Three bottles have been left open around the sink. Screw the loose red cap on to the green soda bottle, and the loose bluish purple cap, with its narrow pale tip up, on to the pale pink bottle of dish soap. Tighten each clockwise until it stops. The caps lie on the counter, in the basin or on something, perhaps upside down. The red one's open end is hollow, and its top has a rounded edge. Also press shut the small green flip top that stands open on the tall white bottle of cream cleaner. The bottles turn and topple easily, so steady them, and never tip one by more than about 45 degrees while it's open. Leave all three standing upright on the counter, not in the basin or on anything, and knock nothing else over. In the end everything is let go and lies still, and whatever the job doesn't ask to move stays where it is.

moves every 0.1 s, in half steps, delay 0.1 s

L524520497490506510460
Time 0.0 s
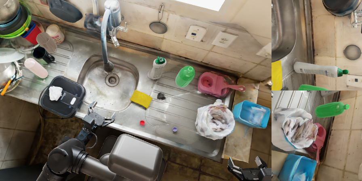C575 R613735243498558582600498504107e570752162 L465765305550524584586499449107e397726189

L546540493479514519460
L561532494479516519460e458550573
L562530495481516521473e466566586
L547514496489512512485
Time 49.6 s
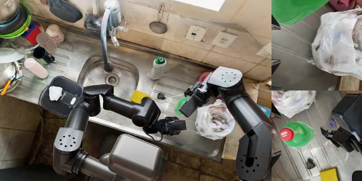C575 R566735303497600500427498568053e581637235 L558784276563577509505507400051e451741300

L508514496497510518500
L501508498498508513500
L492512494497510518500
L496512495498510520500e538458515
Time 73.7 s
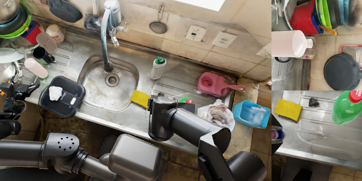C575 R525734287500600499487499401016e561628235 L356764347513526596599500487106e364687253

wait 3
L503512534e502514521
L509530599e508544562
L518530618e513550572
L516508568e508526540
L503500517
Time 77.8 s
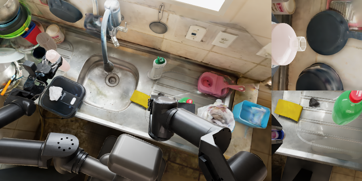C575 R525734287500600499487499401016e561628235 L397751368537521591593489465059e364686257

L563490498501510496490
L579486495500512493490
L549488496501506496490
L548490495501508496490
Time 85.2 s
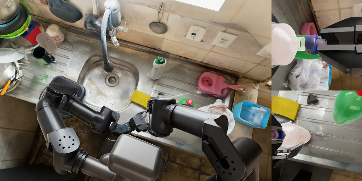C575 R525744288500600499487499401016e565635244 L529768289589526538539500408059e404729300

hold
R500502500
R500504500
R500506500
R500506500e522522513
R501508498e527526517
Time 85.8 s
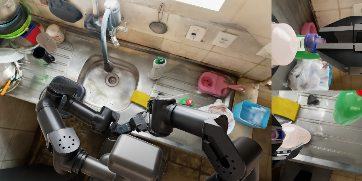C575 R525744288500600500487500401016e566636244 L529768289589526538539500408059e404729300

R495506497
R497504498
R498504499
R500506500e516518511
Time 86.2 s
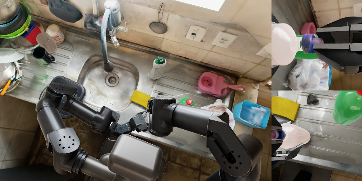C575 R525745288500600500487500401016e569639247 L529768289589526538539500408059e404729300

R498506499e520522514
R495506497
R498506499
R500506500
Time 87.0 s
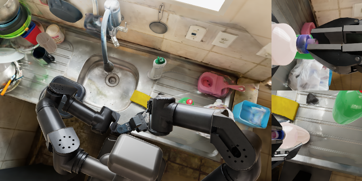C575 R525747288500600499487499401016e573643249 L529768289589526538539500408059e404729300

R500506500
R500500500
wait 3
R500500500500500500528
R500500500500500500528
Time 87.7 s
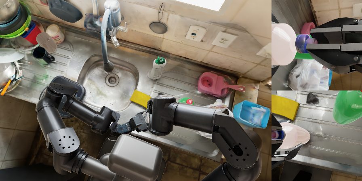C575 R525747288500600499487499401020e574645250 L529768289589526538539500408059e404729300

R500500500500500500522
R500500500500500500506
hold
hold
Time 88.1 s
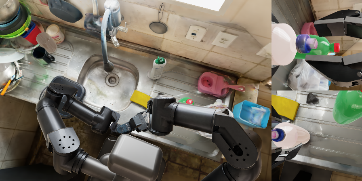C575 R525748288500600500487500401042e574645250 L529768289589526538539500408059e404729300

hold
R500504500
R500508500
R500508500
R500508497
R498508499e512520511
R500506497e512522511
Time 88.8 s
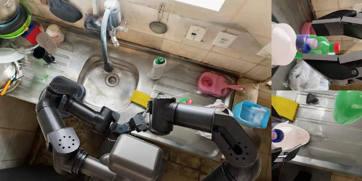C575 R525749288500600500487500401042e574645250 L529768289589526538539500408059e404729300

R497506498
R498506499
R498506499
R498506499
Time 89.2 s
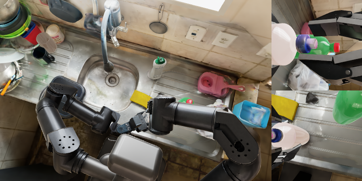C575 R525750288500600500487500401042e575648252 L529768289589526538539500408059e404729300

R498506499e509516509
R501506498e510520510
R498506499
R498506499
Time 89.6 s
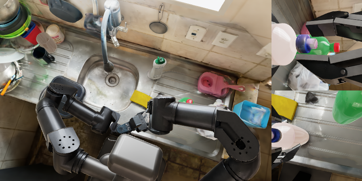C575 R525751288500600499487499401042e576650253 L529768289589526538539500408059e404729300

R498506499
R498506499
R498504499
Re505510503
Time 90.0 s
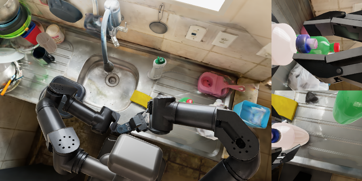C575 R525751288500600500487500401042e577651253 L529768289589526538539500408059e404729300

Re505510503
hold
hold
R502500501500500500460
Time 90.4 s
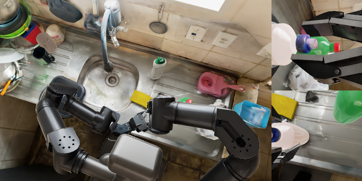C575 R525752288500600499487499401042e577652254 L529768289589526538539500408059e404729300

R502500501500500500460
R501500498500500500471
R502500501500500500477
R502500501500500500477
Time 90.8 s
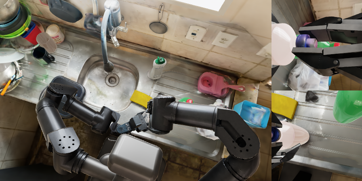C575 R525752288500600499487499401025e577652254 L529768289589526538539500408059e404729300

R502500501500500500477
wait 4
R500500500501522498490
R500500500501542498490
R499502502498546499490
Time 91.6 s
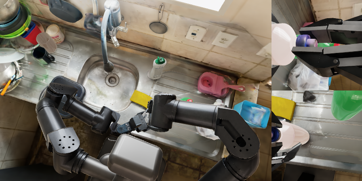C575 R525752288500600500476500403025e577652254 L529768289589526538539500408059e404729300

R500504503498548499490
R500504503500552500490
R500504503500554500490e492490497
R502502501500558500490e495488494
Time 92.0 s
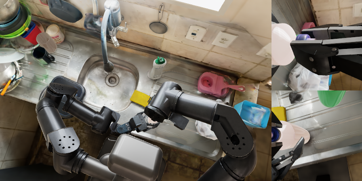C575 R525752288499600499442499419025e574651255 L529768289589526538539500408059e404729300

R502504501500562500490
R503502502500570497490
R503502502500574497490
R503502502501574498490e514492483
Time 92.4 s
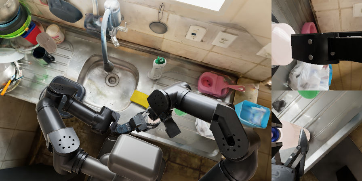C575 R525752288499600499410499457025e573647252 L529768289589526538539500408059e404729300

R503502502501574498490e526500484
R502504501500574500490
R503502502501572498490
R503500502501572498490
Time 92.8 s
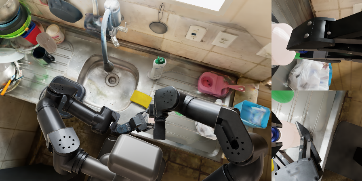C575 R525753287500600499402500518025e576645249 L529768289589526538539500408059e404729300

R503500502503572500490e514498488
R503500502503570500490e516504492
R502502501500570500490
R502504501501572498490
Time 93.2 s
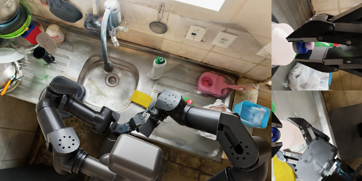C575 R524753287499600499421500561025e577644247 L529768289589526538539500408059e404729300

R503504502502572497490
R503502502501570496490e494512515
R503502502501570496490e498520520
R502504501501570498490
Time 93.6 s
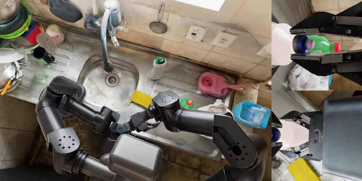C575 R524753288499600499471500596025e575644249 L529768289589526538539500408059e404729300

R502504501501566498490
R500504503500558497490
R500504503498552499490
R499502502500546500490e499522519
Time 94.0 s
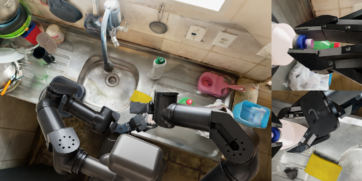C575 R525753288500600499516501599025e574647252 L529768289589526537539500408059e404729300

R500500500500500500490
R500500500500500500490
R501500498503512500490
hold
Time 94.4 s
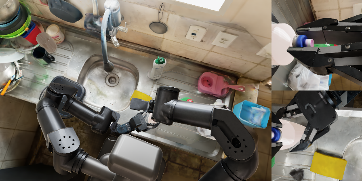C575 R525753287499600500524500597025e574649253 L529768289589526538539500408059e404729300

hold
Re490490498
R500500500500500500530 L500500500500502500540
R500500500500500497530e500504503 L500500500500502500540
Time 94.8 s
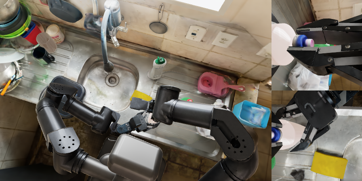C575 R525753288499600500524500597028e574649253 L529769289589526537538499408064e404729300

R500500500498500499525e504508505 L500498503501500498534
R495502497499500502508 L502492504501500498514
L502494504
L502494504
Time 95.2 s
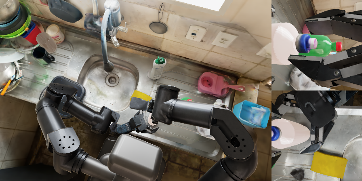C575 R525753288500600500524500597053e574649254 L529769289589527537538499408097e404729300

L502496501
hold
hold
hold
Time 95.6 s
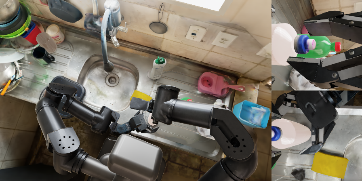C575 R525753288500600500524500597053e574649253 L529769289589526537538499407097e403729300

R500488500 L491496496
R500476500 L480492491
R499470504 L473494486
R499468504 L472494488
R499468504e510496490 L472496488
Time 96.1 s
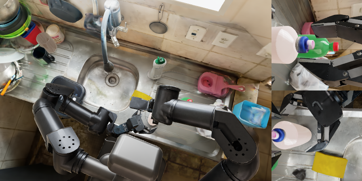C575 R525749287500600499524501597053e574647252 L525767288589526537538500407097e400727299

R500466507e511498491 L473496486
R497470505 L473496483
R499476504 L478498487
R500478514503504502500 L480498491
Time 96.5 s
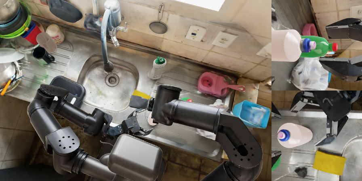C575 R525743287500600499524501597053e575646250 L520765286589525537538500408097e395725296

R499476522504508505500 L477498494500498500500
R498476523504508505500 L476498496
R499482519505506503500 L483500496
R499488522505506503500 L487500508499498502509
